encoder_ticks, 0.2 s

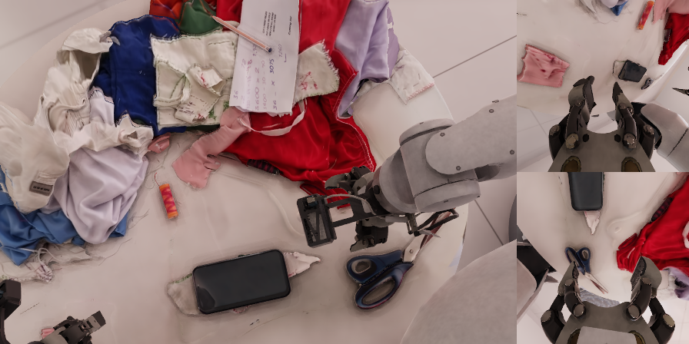R joints -37 -54 -1 -111 -42 7 59, 247 -2 129, 6 36 -93, 96 -28 -5, 99. L joints 92 -36 -85 -78 3 -12 -66, 300 416 124, 15 -48 -86, 12 -86 50, 30. Camera 193 185 1103, 18 -11 -98, -50 -86 0
1627,1431,2039,787,1572,2130,2724,99,3100,1641,1079,1155,2083,1915,1294,30

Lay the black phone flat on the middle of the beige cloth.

1626,1487,2048,758,1582,2107,2696,100,3100,1641,1079,1155,2083,1915,1294,30
